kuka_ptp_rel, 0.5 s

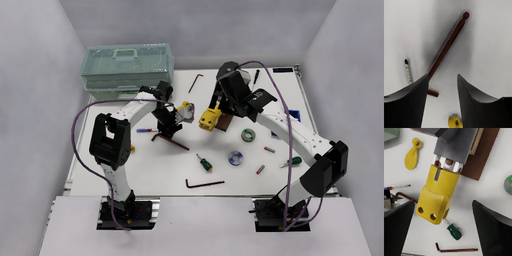R joints 37 89 85 -45 18 46, 340 -81 232, 70 13 -71, -14 -94 -31, 81. L joints -22 109 82 -60 25 63, 310 136 78, -10 -40 -91, -99 -5 13, 40. Camera -167 25 946, 50 2 -87, -1 -100 -2

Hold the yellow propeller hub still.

R: PTP_REL {A1 3.05, A2 6.14, A3 0.63, A4 1.09, A5 6.10, A6 12.50}
R: GRIP(81.4)
L: PTP_REL {A1 2.40, A2 2.88, A3 3.99, A4 -8.91, A5 6.55, A6 23.72}
L: GRIP(40.4)
